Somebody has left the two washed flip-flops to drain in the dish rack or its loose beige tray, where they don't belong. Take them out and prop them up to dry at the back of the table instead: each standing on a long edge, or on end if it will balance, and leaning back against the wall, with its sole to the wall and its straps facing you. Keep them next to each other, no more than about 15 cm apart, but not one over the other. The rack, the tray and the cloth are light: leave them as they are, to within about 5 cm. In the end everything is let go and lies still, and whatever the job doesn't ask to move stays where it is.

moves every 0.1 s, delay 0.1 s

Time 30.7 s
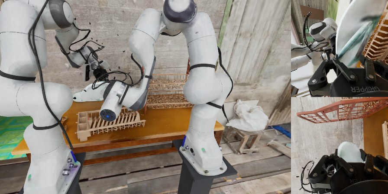C523 R459575460500501600488599499073e528478411 L442571448553541426470591529067e401478400

R499500501499500500513
L498499502
L496499504
L496499504
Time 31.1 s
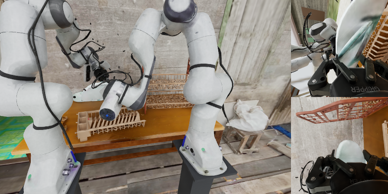C523 R459575461500501600488599499088e529478411 L443571447553540425471591529067e401478400

L496499504
L497500504
L498500503
L500501502
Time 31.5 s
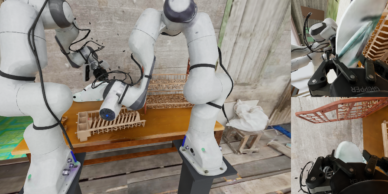C523 R459575460500502600488599498088e529478411 L442570447553541426471591529067e401478399

R503499484
R505498469
R512498455
R520497446
R527495452503501500500 L500505513507507500490
